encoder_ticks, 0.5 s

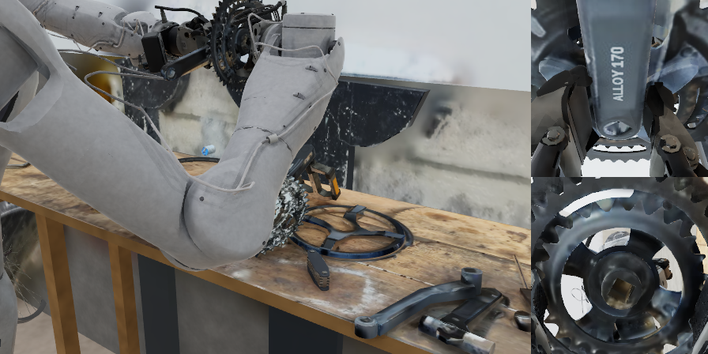R joints -38 -65 69 -93 38 36 46, 523 -26 299, 35 94 -1, -1 -1 -100, 104. L joints -20 -46 23 -90 95 25 31, 491 -9 294, 17 -99 -1, 26 5 -97, 32. Camera -110 -767 360, 64 70 -32, 74 -67 0
1614,1303,2833,992,2483,2455,2576,104,1818,1521,2309,1019,3126,2335,2396,32

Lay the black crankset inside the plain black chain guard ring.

1613,1303,2832,992,2483,2455,2576,120,1818,1524,2309,1017,3128,2336,2397,0
